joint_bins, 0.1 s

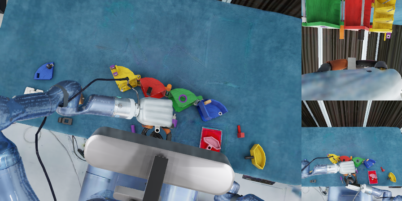R joints 26 -92 20 -97 -141 45 -95, 308 -5 212, 97 19 -13, -20 98 -5, 15, tips 4 103 105, -8 118 132, -13 79 74, -29 85 66, -47 88 59. L joints -84 -58 3 -100 111 41 -28, 298 -6 231, -36 -7 -93, 18 -98 1, 27, tips -2 101 113, 15 128 134, 23 76 92, 36 81 76, 55 87 71. Camera 216 -5 1103, 18 4 -98, 23 -97 0

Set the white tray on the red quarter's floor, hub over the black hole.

128 128 128 128 128 128 128 0 128 128 128 128 128 128 128 128 128 128 128 128 128 128 128 128 129 128 128 128 128 127 83 128 128 128 128 128 128 128 128 128 128 128 128 128 128 128
